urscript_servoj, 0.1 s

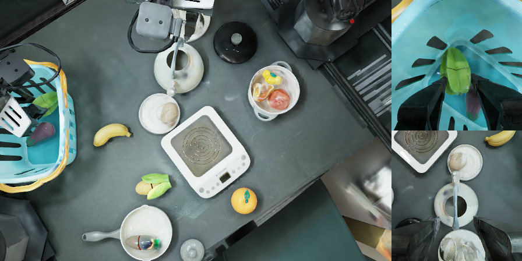R joints -28 -1 11 18 73 -75, 118 -114 175, -22 21 -95, 72 69 -1, 43. L joints 45 -6 43 -16 38 44, 206 216 66, 8 -33 -94, -98 -21 0, 31. Camera -125 3 703, 11 -8 -99, -58 -82 0
servoj([-0.4973, -0.0089, 0.2007, 0.3142, 1.2798, -1.3168]) # right
rq_move(80) # right
servoj([0.7871, -0.1054, 0.7422, -0.2841, 0.6547, 0.7625]) # left
rq_move(126) # left

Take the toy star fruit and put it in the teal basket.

rq_move(84) # right
servoj([0.7673, -0.1037, 0.7353, -0.2816, 0.6435, 0.7713]) # left
rq_move(12) # left
